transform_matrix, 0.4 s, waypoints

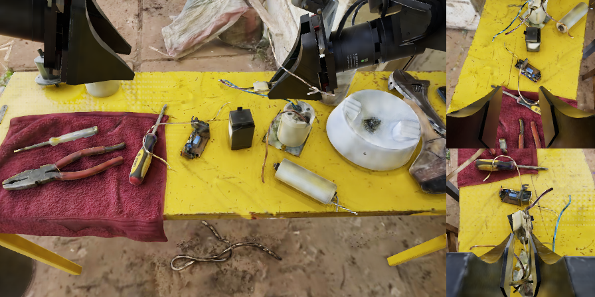R 363 -90 150, 12 90 -41, 99 -15 -5, 18. L 352 129 219, 22 -88 -43, -98 -21 -6, 46. Camera 37 17 479, 54 -5 -84, -5 -100 3
right matrix: 0.106 0.987 0.117 0.363 0.402 -0.150 0.903 -0.090 0.910 -0.048 -0.413 0.150; gripper: 0.018
left matrix: 0.043 -0.975 0.218 0.352 -0.433 -0.215 -0.875 0.129 0.900 -0.056 -0.432 0.219; gripper: 0.046

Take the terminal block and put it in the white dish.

right matrix: 0.132 0.967 0.217 0.355 0.417 -0.253 0.873 -0.158 0.899 -0.025 -0.436 0.149; gripper: 0.000
left matrix: 0.263 -0.907 0.330 0.338 -0.512 -0.421 -0.749 0.182 0.818 0.028 -0.575 0.205; gripper: 0.045
